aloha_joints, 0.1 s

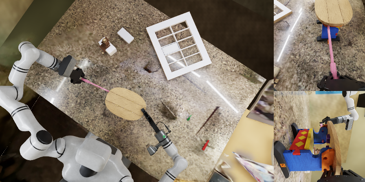R joints -7 108 -85 -89 -60 -74 -3, 319 -83 151, 44 90 0, 0 0 100, 19. L joints -29 -59 88 72 76 103 256, 311 286 125, 3 -49 -87, -100 -7 0, 14. Camera 292 -54 1163, 10 5 -99, 48 -88 1
[-0.512, -1.022, 1.541, 1.262, 1.322, 1.792, 4.470, 0.22, -0.129, 1.886, -1.491, -1.555, -1.054, -1.287, -0.051, 0.31]

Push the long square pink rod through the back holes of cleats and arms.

[-0.512, -1.031, 1.541, 1.293, 1.319, 1.781, 4.440, 0.00, -0.129, 1.886, -1.491, -1.555, -1.054, -1.286, -0.051, 0.32]
